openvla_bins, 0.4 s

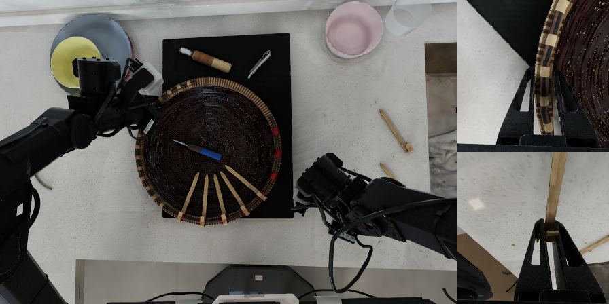R 237 110 619, 25 11 96, 35 -94 1, 7. L -156 -109 683, 41 -29 86, 71 69 -11, 14. Camera 706, -10 -5 -99

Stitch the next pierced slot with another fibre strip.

118 121 130 130 127 131 0 128 128 128 128 128 128 0
